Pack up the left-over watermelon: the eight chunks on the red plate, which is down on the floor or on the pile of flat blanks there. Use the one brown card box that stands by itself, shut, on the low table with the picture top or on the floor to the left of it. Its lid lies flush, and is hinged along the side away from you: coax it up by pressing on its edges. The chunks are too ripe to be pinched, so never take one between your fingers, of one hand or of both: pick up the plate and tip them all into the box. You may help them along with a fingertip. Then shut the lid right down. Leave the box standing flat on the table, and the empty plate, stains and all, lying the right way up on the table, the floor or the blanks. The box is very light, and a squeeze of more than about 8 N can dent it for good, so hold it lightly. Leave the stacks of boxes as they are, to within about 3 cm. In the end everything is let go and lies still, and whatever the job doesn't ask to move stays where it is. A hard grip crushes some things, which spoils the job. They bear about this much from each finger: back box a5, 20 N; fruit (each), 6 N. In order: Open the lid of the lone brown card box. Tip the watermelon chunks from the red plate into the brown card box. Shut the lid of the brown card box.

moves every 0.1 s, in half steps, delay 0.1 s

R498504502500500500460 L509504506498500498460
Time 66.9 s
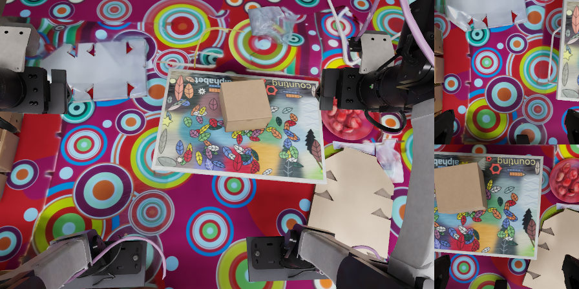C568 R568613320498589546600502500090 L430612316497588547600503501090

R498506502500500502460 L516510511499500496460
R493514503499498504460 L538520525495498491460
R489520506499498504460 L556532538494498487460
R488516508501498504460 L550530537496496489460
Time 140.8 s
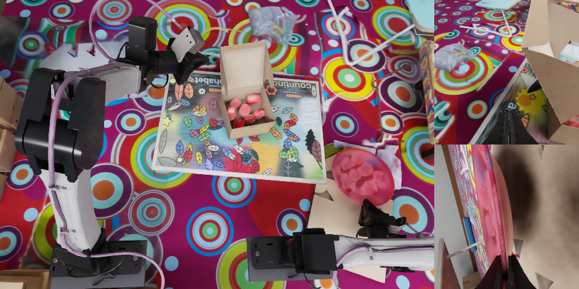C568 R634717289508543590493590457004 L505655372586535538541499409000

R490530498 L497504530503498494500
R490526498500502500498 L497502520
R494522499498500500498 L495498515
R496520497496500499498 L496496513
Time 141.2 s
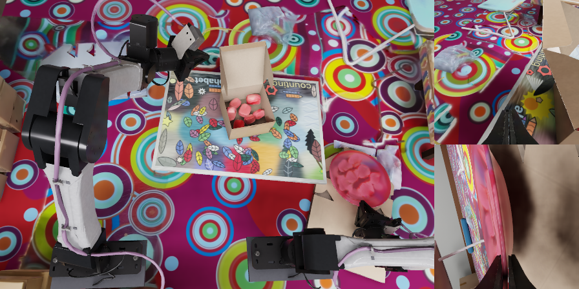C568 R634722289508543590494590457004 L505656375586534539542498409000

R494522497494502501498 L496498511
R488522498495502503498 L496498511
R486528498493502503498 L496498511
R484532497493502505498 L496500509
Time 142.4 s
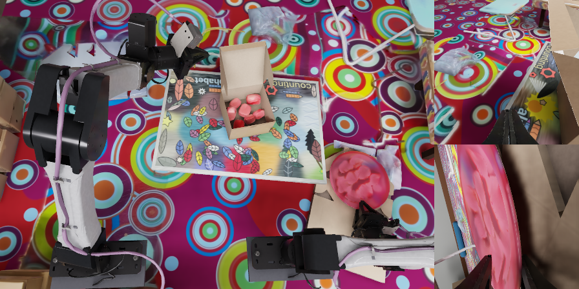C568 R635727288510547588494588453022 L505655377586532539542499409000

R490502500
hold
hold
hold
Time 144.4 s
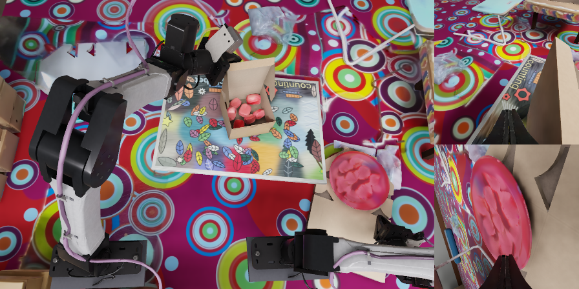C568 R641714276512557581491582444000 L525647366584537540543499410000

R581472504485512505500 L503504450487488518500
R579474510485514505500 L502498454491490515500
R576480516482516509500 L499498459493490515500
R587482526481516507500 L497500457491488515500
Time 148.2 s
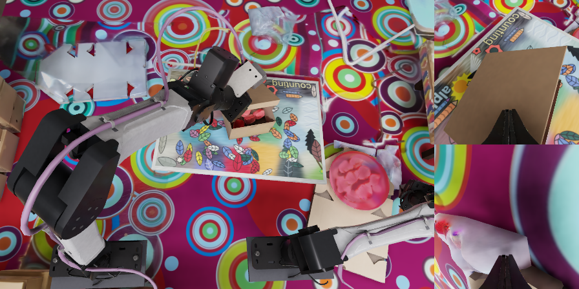C568 R678731305518580558474560425000 L531654342562566542557499418000

R500522522 L508554469489488518500
R506508525 L502558476489488518500
R506500521 L498554487491488517500
R507498519 L495558493491488517500
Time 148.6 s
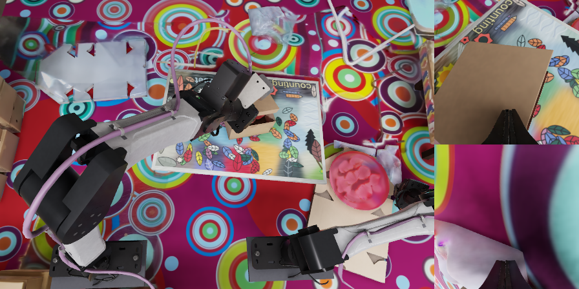C568 R678735307517580557474560424000 L533658337558571541559499419000

R501500514 L496556497491490515500
R498504514 L498552498492492513500
R496504513 L500546500494494511500
R496504513 L502536500494494509500
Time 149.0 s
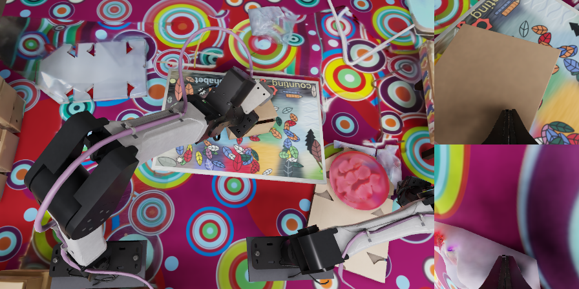C568 R679734309518580558474560425000 L533663336552575541562500421000

R496504513 L502534502497494508500
R495504515 L504532503497496508500
R493504515 L503534505497496506500
R491506515 L503530505497496506500
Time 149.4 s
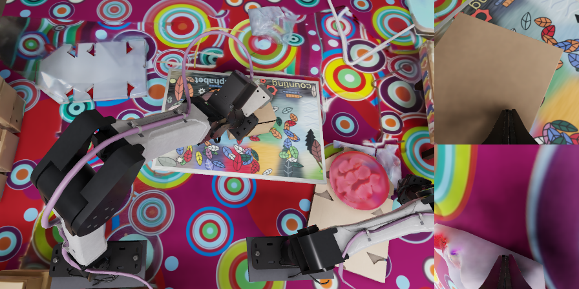C568 R680734310519579558475561425000 L533666335550576541563500422000

R490506510 L503522505
R491506506 L505516505
R491506503 L505514505
R491506503 L505514505
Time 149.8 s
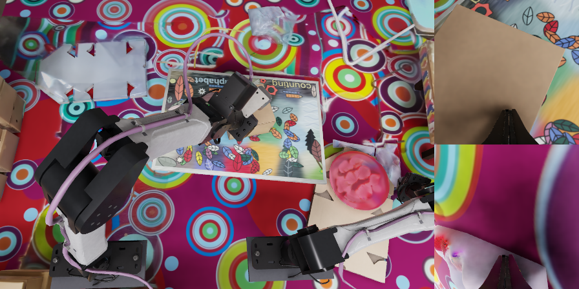C568 R680734312519579558475561425000 L532668335549577540564500423000

R491506503 L505514505
R491504503 L505510505
R491504503 L504510503
R496502501 L500510500
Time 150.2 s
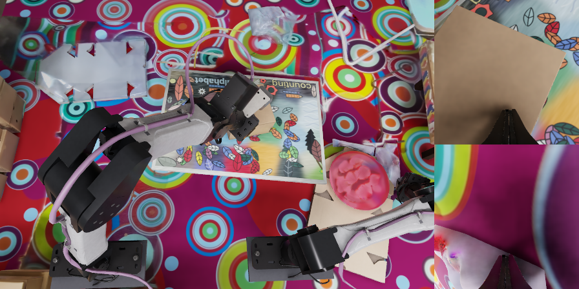C568 R680735312518580557474560424000 L533669336549577541564500423000

L498510498
L496510497
L496510497
L497508495
L497508495
L497508495
L497508495
L497508495
R507478495 L497502495
R514456492 L497496495
R514426490 L495482495
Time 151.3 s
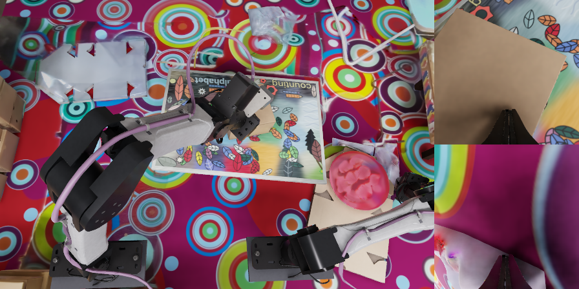C568 R679735312517580557474560424000 L534669336549577541564500423000

R518396491 L491470494
R522378492 L491462496
R518352491503500492540 L461438489500500500540
R506344489503500492540 L433412486502500498540
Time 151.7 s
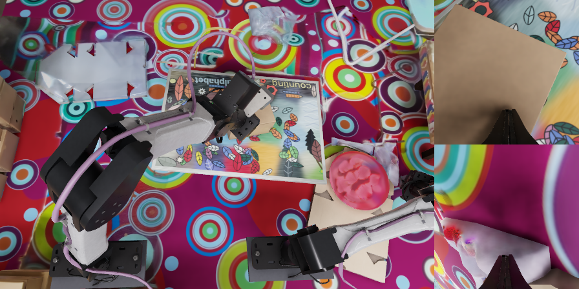C568 R679727312515581557472558424007 L533669336547579539564500423006

R488346490503500496540 L406388479505502497540
R481348493503498496540 L393368483508502491540
R487390494503498496540 L424394491510502492540
R489432494502498498525 L461434489507504493526
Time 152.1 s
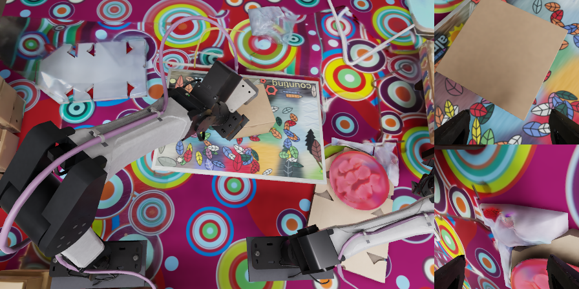C568 R679707311517580557473559424074 L520657333545580540566500425072

R492466497502498498508 L490468490505506497509
R489480496 L495480491503506496500
R492478497 L499474496505506495500
R496476497 L500472498505506493500
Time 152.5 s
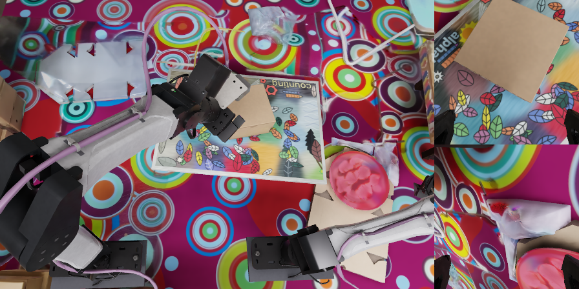C568 R678704311516581557473559424089 L516654332545580539566500425089

R502472498 L502472498507504493500
R508470501503498494500 L502472500507502493500
R510474502 L502476502507500495500
R506486501 L503484507505500495500
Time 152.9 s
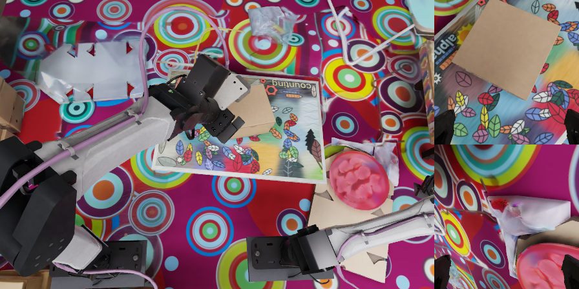C568 R677702310516580557473559424089 L516653331547580539564500423089

L503494507
R500504498 L503498507
R500504500 L499500504
R500504500
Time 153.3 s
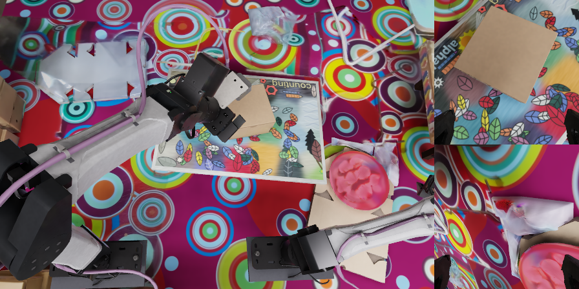C568 R677700310517580558475560424089 L517651331548578540563500423089

L498502502
hold
hold
hold
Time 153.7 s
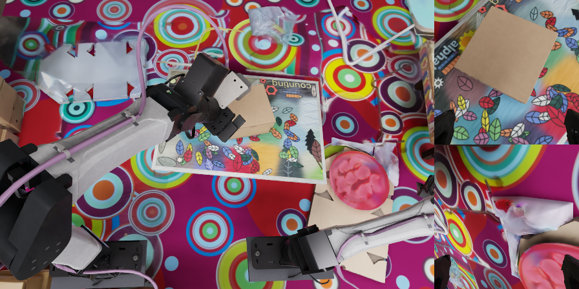C568 R677700310517580558474560424089 L517651331549578540564500423089

hold
hold
hold
hold
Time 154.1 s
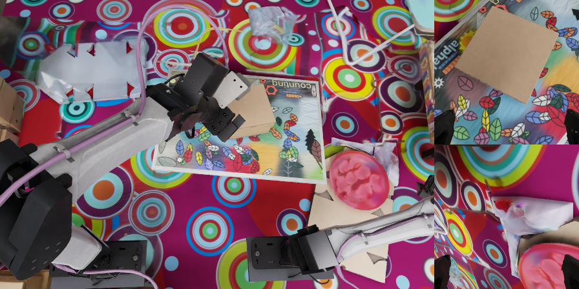C568 R677700310517580558474560424089 L517651332549578540564500423089

hold
hold
hold
hold
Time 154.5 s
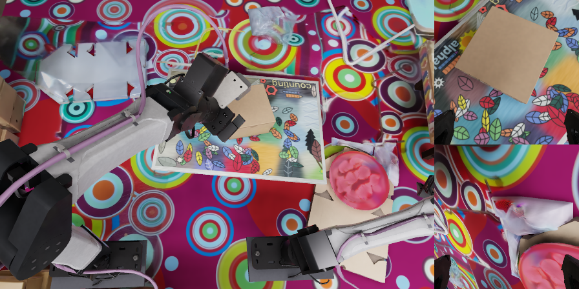C568 R677700310517580558474560424089 L517651332549578540564500423089

hold
hold
hold
